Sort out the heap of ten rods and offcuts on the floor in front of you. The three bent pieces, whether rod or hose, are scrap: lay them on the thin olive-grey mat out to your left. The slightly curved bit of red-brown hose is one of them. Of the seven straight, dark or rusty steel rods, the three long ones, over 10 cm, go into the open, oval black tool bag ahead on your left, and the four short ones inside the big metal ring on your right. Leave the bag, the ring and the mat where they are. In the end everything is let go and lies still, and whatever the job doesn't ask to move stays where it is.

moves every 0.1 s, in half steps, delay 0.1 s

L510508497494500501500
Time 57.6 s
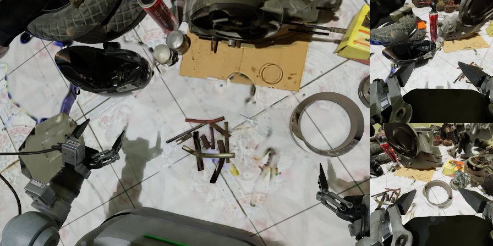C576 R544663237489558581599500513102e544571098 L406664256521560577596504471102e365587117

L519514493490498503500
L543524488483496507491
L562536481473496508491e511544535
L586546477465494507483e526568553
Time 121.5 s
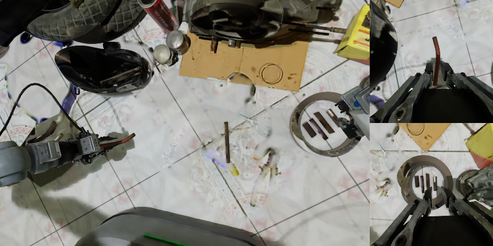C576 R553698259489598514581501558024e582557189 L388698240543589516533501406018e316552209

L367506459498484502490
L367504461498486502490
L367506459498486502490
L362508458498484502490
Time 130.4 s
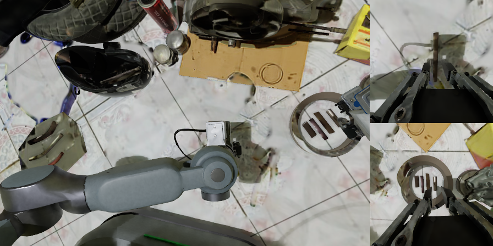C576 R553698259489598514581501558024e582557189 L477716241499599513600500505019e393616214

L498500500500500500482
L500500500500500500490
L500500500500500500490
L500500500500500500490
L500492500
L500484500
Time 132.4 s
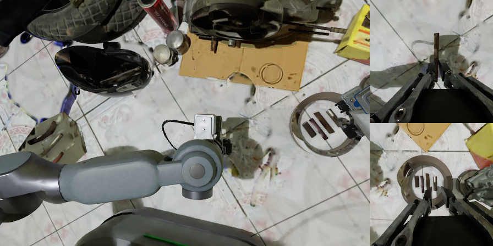C576 R553698259489598514581501558024e582557189 L466702248501599512599500488012e377607225

L405460571502544500490
L396458574502546500490
L398456574502548498490
L394458574502548500490
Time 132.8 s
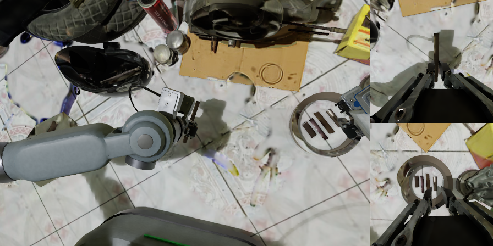C576 R553698259489598514581501558024e582557189 L448695260506599511591499459012e360593233

L392458575502548500490e416382547
L394458574502546500490e436334576
L384458580505548503490
L379464583505548503490
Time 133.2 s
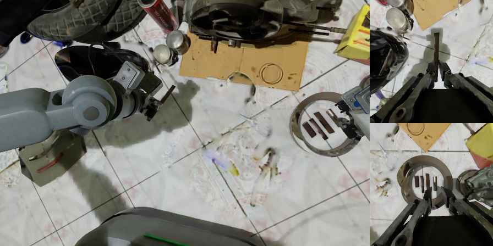C576 R553698259489598514581501558024e582557189 L428687274511599509572498430012e346568242

L374472579503548504490e475374524
L376482579503546506490e486404514
L382492576503544504490
L397512566501536504490
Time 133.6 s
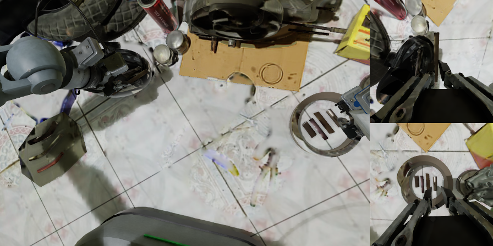C576 R553698259489598514581501558024e582557189 L403684289514599505540499408012e342547248

L404526561501530504490
L443554539500518502490
L467578523503506504490
L488590500
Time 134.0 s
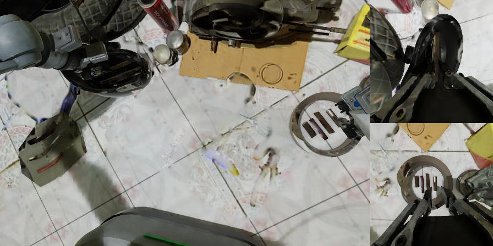C576 R553698259489598514581501558024e582557189 L394695296513599504529500404012e346549250

L491586495
L492566499
L496552501
L498534502
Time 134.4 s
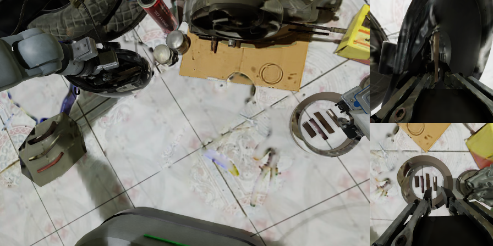C576 R553698259489598514581501558024e582557189 L393706296512599504529500404012e351556252

L500522502
L500510502
L500504502
hold
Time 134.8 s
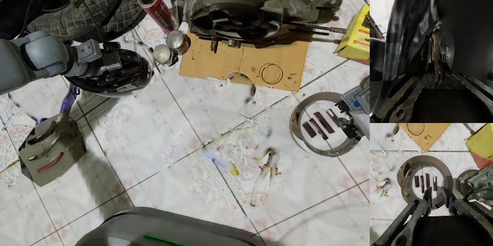C576 R553698259489598514581501558024e582557189 L392709296512599504529501404012e353559252

hold
L504502499
L504502497
hold
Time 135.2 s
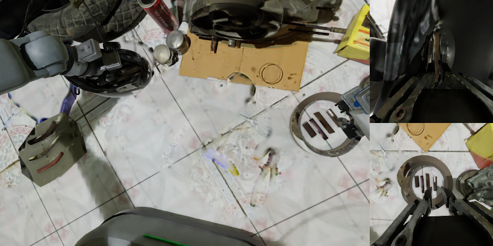C576 R553698259489598514581501558024e582557189 L393709296512599504529501404012e353559252

hold
hold
L502502500498500498514
L502502500498500498512
L498500502500500500510
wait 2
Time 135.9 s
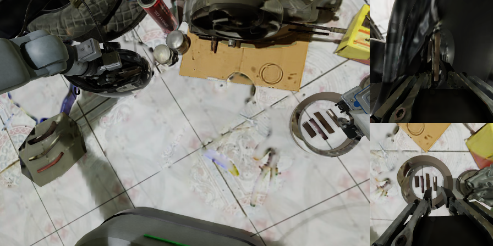C576 R553698259489598514581501558024e582557189 L393709296513599504529500404022e353559252

hold
hold
L500486500
L500472500
L501440504
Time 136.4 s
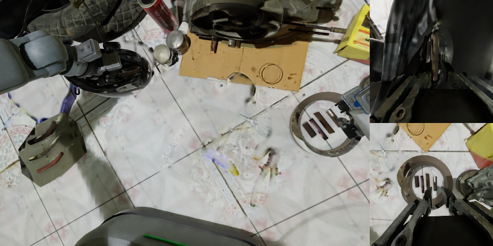C576 R553698259489598514581501558024e582557189 L393707295513599503529499404022e351556251

L501416504
L503404504
L506408501
L506430499
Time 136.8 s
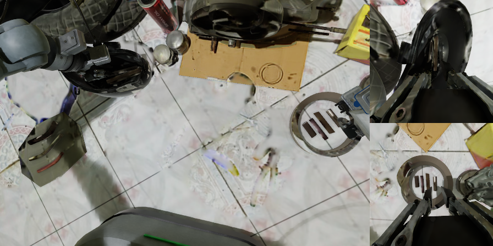C576 R553698259489598514581501558024e582557189 L392690296513599504529500404022e345547250

L504452499
L502478498
L500492500
hold
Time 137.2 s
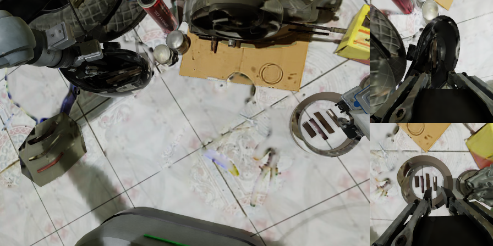C576 R553698259489598514581501558024e582557189 L393684296513599504529500404022e342542248

hold
hold
hold
hold
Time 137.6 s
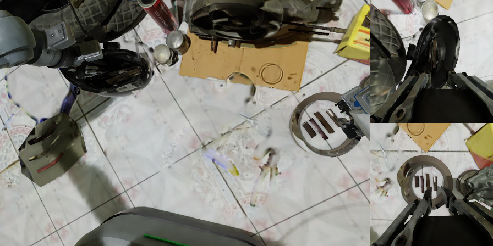C576 R553698259489598514581501558024e582557189 L393684296513599504529500404022e342542248

hold
hold
hold
hold
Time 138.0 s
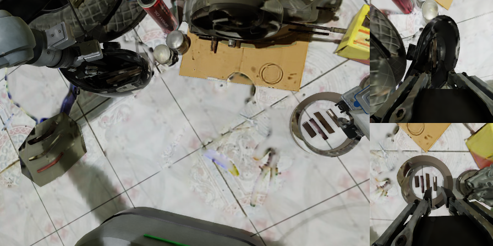C576 R553698259489598514581501558024e582557189 L393684296513599504529500404022e342542248

hold
hold
hold
hold
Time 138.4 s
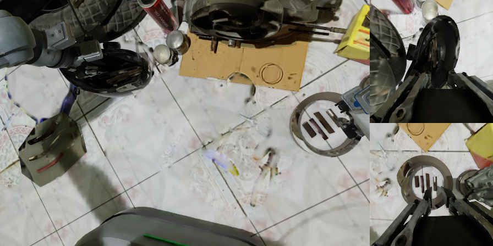C576 R553698259489598514581501558024e582557189 L393684296513599504529500404022e342542248

done
